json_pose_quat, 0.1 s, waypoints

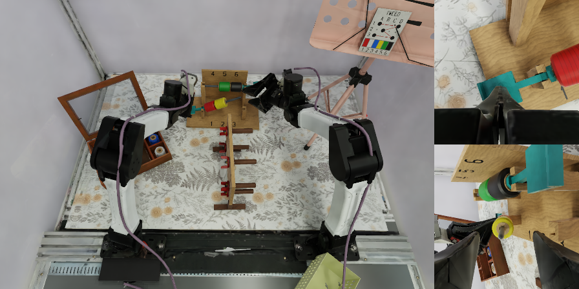R 517 -75 150, 72 59 -37, -7 -47 -88, 60. L 517 154 73, 76 -31 -58, -37 -93 1, 0. Camera -125 44 896, 50 0 -87, 1 -100 1
{"right": {"position": [0.517, -0.075, 0.150], "rotation": [0.464, -0.794, 0.228, -0.320], "gripper": 0.060}, "left": {"position": [0.517, 0.154, 0.073], "rotation": [0.090, 0.872, -0.167, 0.451], "gripper": 0.000}}

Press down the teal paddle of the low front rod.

{"right": {"position": [0.523, -0.063, 0.151], "rotation": [0.464, -0.792, 0.224, -0.328], "gripper": 0.061}, "left": {"position": [0.511, 0.155, 0.063], "rotation": [0.086, 0.882, -0.163, 0.433]}}
